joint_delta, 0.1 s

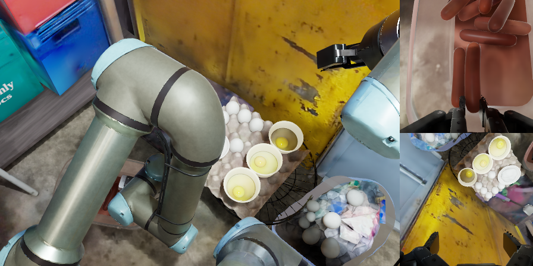R joints 45 -127 111 -96 -71 -42, 371 -264 727, 48 -1 -88, -2 100 -2, 87. L joints 53 -32 140 -187 -79 66, 335 181 51, -4 27 -96, 97 -22 -10, 21. Camera -17 16 1232, 46 -3 -89, -4 -100 1

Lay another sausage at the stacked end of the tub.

L501521491486500501499
